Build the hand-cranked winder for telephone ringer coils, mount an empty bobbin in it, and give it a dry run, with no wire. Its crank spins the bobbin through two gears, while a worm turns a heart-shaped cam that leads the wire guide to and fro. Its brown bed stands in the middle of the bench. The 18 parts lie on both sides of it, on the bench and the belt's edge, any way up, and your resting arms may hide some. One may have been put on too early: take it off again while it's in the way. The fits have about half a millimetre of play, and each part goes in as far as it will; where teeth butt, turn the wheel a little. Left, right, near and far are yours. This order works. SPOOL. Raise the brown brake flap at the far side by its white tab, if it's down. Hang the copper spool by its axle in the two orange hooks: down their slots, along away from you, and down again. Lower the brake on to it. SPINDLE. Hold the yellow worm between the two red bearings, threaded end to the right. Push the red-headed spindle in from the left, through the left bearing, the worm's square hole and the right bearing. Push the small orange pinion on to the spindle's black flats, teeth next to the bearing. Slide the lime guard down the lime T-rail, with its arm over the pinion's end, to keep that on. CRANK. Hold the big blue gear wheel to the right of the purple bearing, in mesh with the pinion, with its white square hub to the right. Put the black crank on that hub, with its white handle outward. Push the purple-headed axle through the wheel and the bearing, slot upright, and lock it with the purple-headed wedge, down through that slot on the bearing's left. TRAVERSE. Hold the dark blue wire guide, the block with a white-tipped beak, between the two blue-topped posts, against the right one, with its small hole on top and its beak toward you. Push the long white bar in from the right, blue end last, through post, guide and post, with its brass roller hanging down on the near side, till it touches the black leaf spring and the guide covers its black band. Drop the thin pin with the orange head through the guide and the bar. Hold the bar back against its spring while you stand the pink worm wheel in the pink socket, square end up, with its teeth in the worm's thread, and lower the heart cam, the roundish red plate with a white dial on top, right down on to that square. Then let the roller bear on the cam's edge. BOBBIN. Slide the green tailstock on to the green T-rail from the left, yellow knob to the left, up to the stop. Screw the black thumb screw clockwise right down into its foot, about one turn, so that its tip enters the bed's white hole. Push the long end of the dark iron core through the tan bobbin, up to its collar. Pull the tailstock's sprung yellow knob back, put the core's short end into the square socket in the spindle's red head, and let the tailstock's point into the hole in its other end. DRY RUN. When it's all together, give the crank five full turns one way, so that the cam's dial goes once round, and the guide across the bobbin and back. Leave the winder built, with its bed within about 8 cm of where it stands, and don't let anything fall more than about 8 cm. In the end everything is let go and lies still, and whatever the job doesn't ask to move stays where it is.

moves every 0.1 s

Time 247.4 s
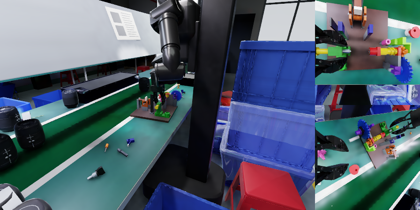C523 R531590605456582462435500576036e565456646 L503611517512596526595496468033e515536427

L496505494
L495507491498499502500
L493509489497500503500
L492512481495500503500
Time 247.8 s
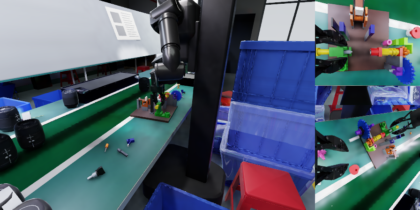C523 R531590605456582462435500576036e565456646 L502612516511596525595498468033e515535426

L491514475494500504500
L490516473493499504500
L490517473493499503500
L490521477495499502500
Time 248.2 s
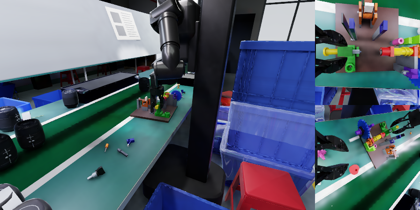C523 R531590605456582462435500576036e565456646 L500616509508598520595499467033e514534424

L492524480497499502500
L494524483497499502500
L495523485497499501500
L496520490
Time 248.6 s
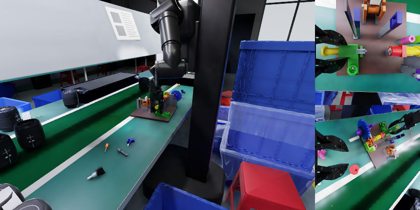C523 R531590605456582462435500576036e565456646 L499624506507598519595500468033e515533423

L496517493497499501500
L498511495
L497507497
L498506497
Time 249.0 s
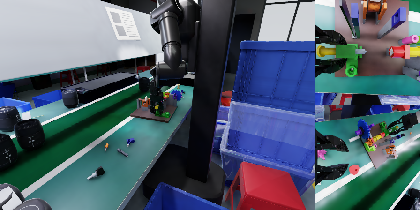C523 R531590605456582462435500576036e565456646 L499626507507598518595500468033e516534425

L499506498
L500507497
L500507497
L500507496
